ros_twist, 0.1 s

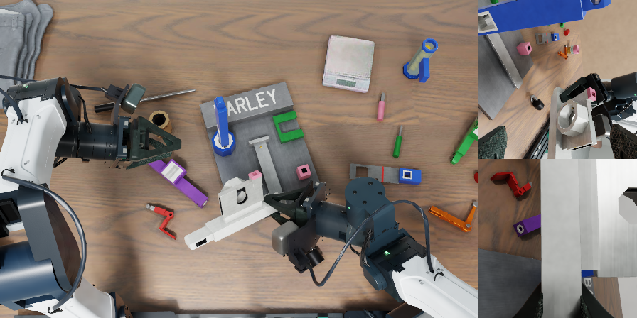R 211 -19 132, 34 86 -37, 60 11 80, 20. L 291 152 204, 4 -93 -36, -14 -36 92, 66. Camera 22 38 925, 33 0 -95, 0 -100 0

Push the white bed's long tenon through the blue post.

right_twist: {linear: {x: 0.075, y: 0.008, z: 0.050}, angular: {x: 0.20, y: -0.60, z: 0.18}}
right_gripper: {position: 0.000}
left_twist: {linear: {x: -0.041, y: -0.056, z: 0.044}, angular: {x: 0.13, y: 0.66, z: 0.13}}
left_gripper: {position: 0.066}
